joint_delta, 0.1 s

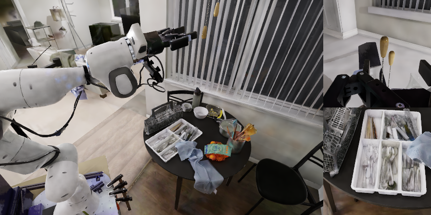R joints -3 -32 0 -128 -4 197 5, 544 -12 1092, 98 -3 18, 3 100 0, 76. Camera 212 -518 1229, 33 72 -61, 91 -41 0

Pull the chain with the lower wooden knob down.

R505508493508498491499480
